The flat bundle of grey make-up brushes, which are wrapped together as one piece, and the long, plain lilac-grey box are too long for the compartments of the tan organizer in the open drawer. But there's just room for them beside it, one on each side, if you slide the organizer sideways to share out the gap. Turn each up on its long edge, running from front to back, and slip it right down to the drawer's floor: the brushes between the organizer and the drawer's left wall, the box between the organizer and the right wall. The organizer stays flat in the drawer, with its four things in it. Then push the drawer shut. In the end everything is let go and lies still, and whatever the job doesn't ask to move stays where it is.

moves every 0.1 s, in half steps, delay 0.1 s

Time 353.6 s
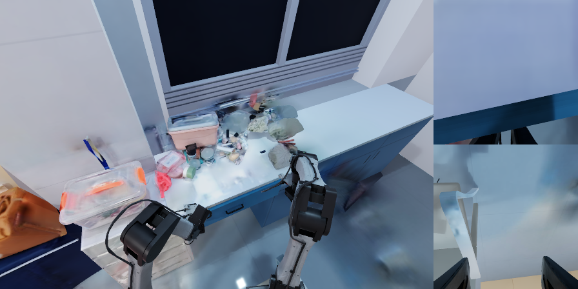C545 R587699354522595480590489543055 L465737349486587548598504521011

L487478573517500497500
L487478573517500495500
L490478567517500497500
L490476567519500495500
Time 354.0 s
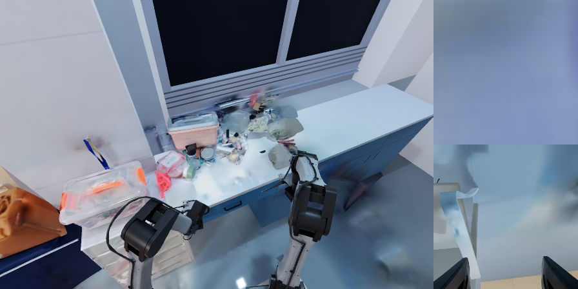C545 R587699354522595480590489543055 L464738351487588546598505519011

L492470568523498496500
L492466568525496496500
L505460541527494497500
L518456515527494495500
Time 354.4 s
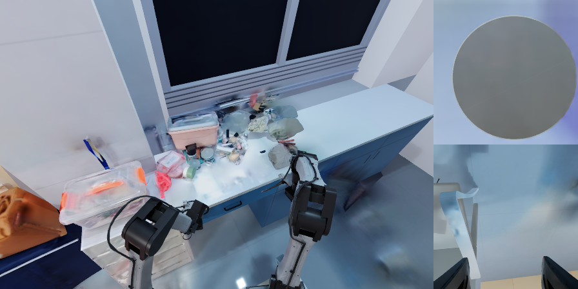C545 R587699354522595480590489543055 L464739351488589544598505518011

L522454504527494495500
L528446481525494494500
L538446460519496493500
L531454463515496495500
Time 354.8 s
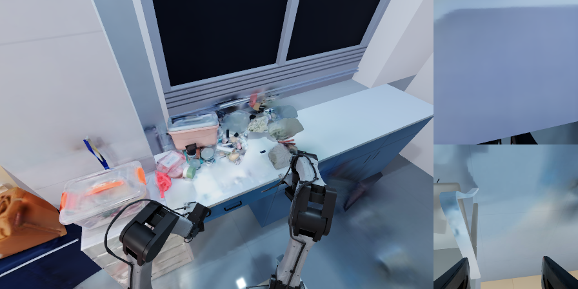C545 R587699354522595480590489543055 L467734347487585550598504519011

L523444463509494494513
L515434462505492495513
L511434463503494496507
L508426465500494498519
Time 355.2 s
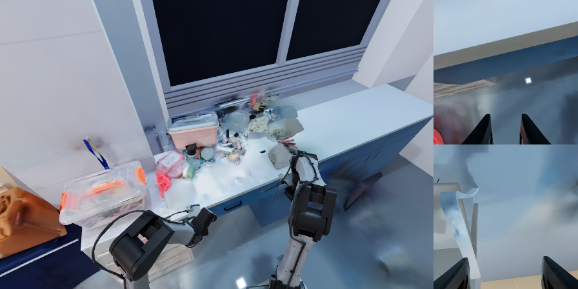C545 R587699354522595480590489543055 L472725342488584553598502519023

L504428468498496500519
L504424476498496498510
L505428483
L503440484500496498515
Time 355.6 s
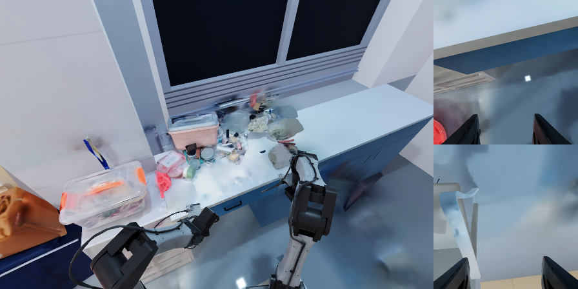C545 R587699354522595480590489543055 L473715338488585551598502520042

L502452486500498500515
L504458489500498498507
L505460493
L505462497505498495500
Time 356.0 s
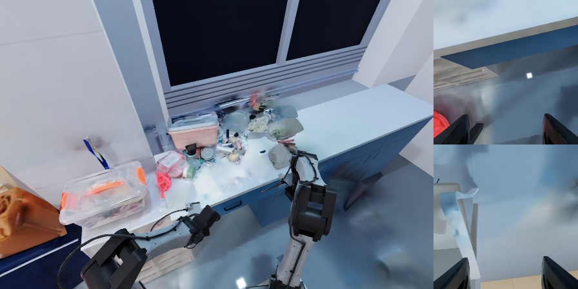C545 R587700354522595480590489543055 L473711335486586548598504521056

L508464499505498495500
L508464501505498495500
L510462502507500495500
L510464502507500493500
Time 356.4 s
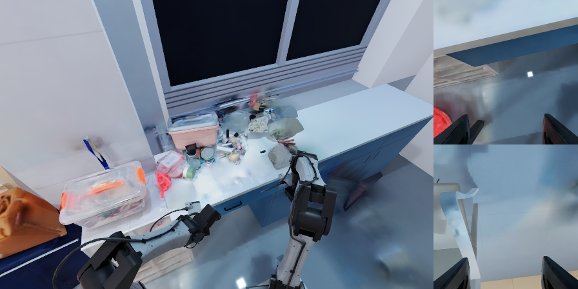C545 R587700354522595480590489543055 L473708334486587548598504521056

L509470504507500493500
L509474506507500493500
L511478508507500493500
L511480508507500493500
